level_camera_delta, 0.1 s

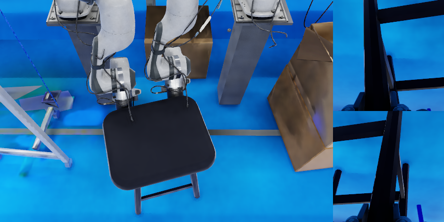R 42 1124 607, 7 75 -66, 99 0 11, 34. L -194 1118 543, 5 77 -64, 100 1 9, 34. Camera 1449, -1 86 51, 100 1 0

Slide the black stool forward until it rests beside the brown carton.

R500500500501499500467 L500500500500500500466
